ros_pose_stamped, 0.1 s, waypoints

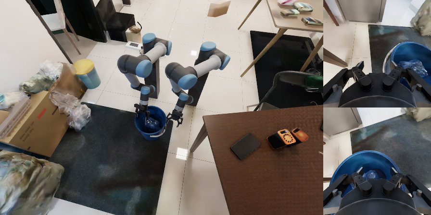R 538 -201 -388, 55 -4 -83, -27 -95 -13, 85. L 537 85 -396, 64 -19 -74, -12 -98 14, 85. Camera 1096 117 830, -50 -12 -86, -23 97 0
right_pose: {position: {x: 0.5384, y: -0.2009, z: -0.3884}, orientation: {x: -0.946, y: 0.149, z: -0.287, w: 0.024}}
right_gripper: {position: 0.0849}
left_pose: {position: {x: 0.5367, y: 0.0845, z: -0.3961}, orientation: {x: 0.933, y: -0.031, z: 0.348, w: 0.088}}
left_gripper: {position: 0.0850}

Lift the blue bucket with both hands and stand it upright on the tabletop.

right_pose: {position: {x: 0.5202, y: -0.2417, z: -0.3882}, orientation: {x: -0.931, y: 0.112, z: -0.343, w: 0.046}}
right_gripper: {position: 0.0850}
left_pose: {position: {x: 0.5308, y: 0.0467, z: -0.3958}, orientation: {x: 0.926, y: -0.015, z: 0.365, w: 0.092}}
